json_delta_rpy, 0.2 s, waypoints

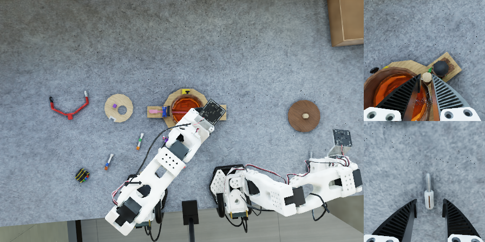R 16 -333 27, 0 0 -100, -16 -99 0, 23. L 166 -69 85, 42 -45 -79, -72 -70 2, 9. Camera 156 -9 696, 1 1 -100, -10 -100 -1

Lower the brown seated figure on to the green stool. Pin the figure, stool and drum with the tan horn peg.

{"right": {"rotation": {"roll": -0.1, "pitch": 0.0, "yaw": 0.1}}, "left": {"grip": 0.18}}
